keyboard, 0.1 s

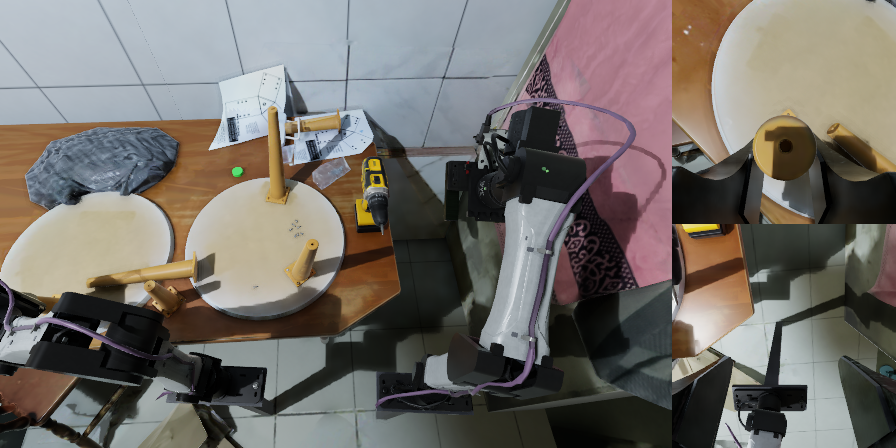R 263 569 363, 1 86 50, 100 1 -3, 87. L -651 743 246, -60 43 67, 67 -18 72, 32. Camera 891, 1 86 51, 100 -1 0

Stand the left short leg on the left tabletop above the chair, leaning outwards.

L> f3 x32
